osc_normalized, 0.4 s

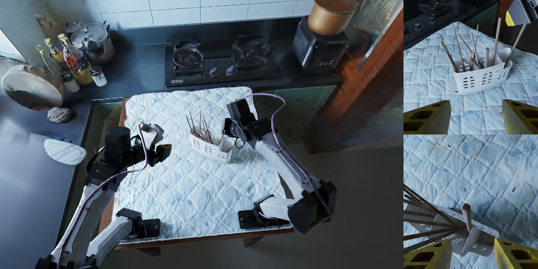R 303 -157 249, 63 11 -77, -11 -97 -22, 36. L 224 97 303, 57 -69 -44, -76 -65 2, 44. Camera -190 -18 958, 55 -2 -83, -8 -100 -3

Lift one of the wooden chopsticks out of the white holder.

[-0.002, -0.008, 0.002, -0.005, 0.002, -0.013, 0.24, -0.031, -0.027, -0.059, 0.004, 0.029, -0.032, 0.07]
